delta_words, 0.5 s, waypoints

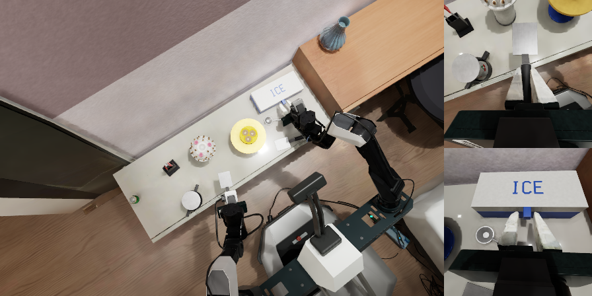R 269 1364 387, -43 46 78, 88 1 48, 28. L 25 1273 -4, -15 76 64, 98 1 22, 16. Camera 1418, 0 99 15, 100 0 0

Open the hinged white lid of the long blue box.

R left 4 down 10 away 11 tipright 1 close 17 L right 0 close 16
